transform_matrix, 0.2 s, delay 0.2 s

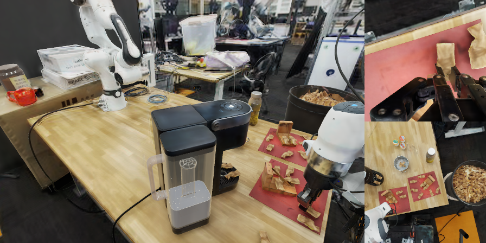R 319 78 19, 0 0 -100, 10 100 0, 15. Camera 264 598 542, 69 -52 -50, -61 -79 -2
matrix: -0.995 0.098 0.002 0.319 0.098 0.995 0.001 0.078 -0.002 0.001 -1.000 0.019; gripper: 0.015

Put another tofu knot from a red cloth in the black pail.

matrix: -0.988 0.157 0.003 0.331 0.157 0.988 0.004 0.044 -0.002 0.005 -1.000 0.097; gripper: 0.000
